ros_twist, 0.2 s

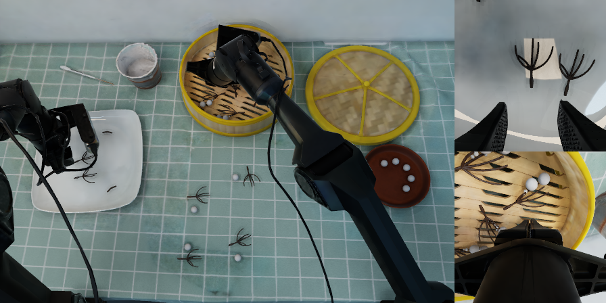R 511 61 50, 36 25 -90, 3 96 28, 2. L 322 367 65, 0 0 -100, -91 -42 0, 38. Camera -1 0 855, 38 3 -92, 1 -100 -3

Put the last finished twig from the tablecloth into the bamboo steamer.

right_twist: {linear: {x: 0.000, y: 0.002, z: 0.001}, angular: {x: -0.01, y: -0.01, z: 0.00}}
right_gripper: {position: 0.002}
left_twist: {linear: {x: 0.000, y: 0.000, z: 0.000}, angular: {x: 0.00, y: 0.00, z: 0.00}}
left_gripper: {position: 0.038}
